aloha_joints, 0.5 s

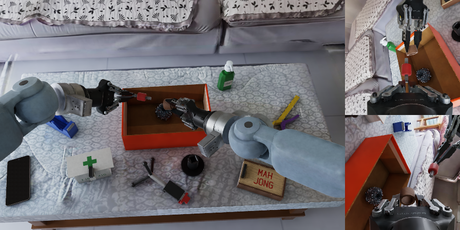R joints 15 44 -67 94 -12 -7 -7, 635 -20 179, 65 61 -46, 34 31 89, 32. L joints -29 -40 69 -85 -18 -6 30, 646 90 223, 46 -64 -62, -68 19 -71, 7. Camera 116 -3 967, 52 -2 -85, -5 -100 0
[-0.503, -0.702, 1.200, -1.475, -0.318, -0.109, 0.515, 0.07, 0.263, 0.761, -1.174, 1.645, -0.208, -0.129, -0.118, 0.31]

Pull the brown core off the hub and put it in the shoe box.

[-0.503, -0.702, 1.200, -1.475, -0.318, -0.109, 0.515, 0.00, 0.465, 1.001, -1.298, 1.464, -0.366, -0.139, -0.701, 0.00]
